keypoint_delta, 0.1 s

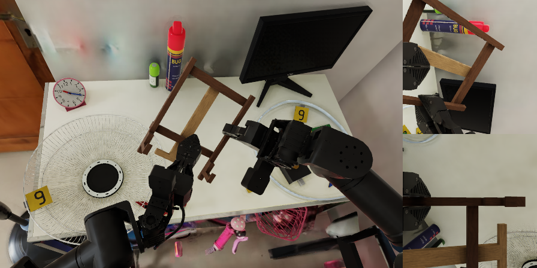R 183 690 382, -27 81 52, -89 -42 20, 14. L 73 650 325, 31 19 93, 95 -12 -29, 0. Camera 893, 13 87 47, 99 -14 0

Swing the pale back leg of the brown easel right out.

R492486492502485521525501512 L500501500500500501500500501
